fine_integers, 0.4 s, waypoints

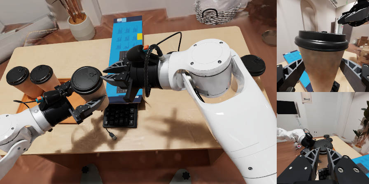R 424 -57 313, 18 94 -27, 98 -19 -1, 19. L 443 8 220, 66 -73 -14, -74 -67 -1, 75. Camera 138 -210 703, 51 15 -84, 7 -99 -13
42378,-5701,31303,-15727,-12898,-11790,1932,44344,759,22000,18680,-8344,16188,7474

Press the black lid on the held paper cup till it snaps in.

43471,-3120,31118,-16923,-12782,-11947,226,45253,1508,21487,20463,-6012,17813,6486
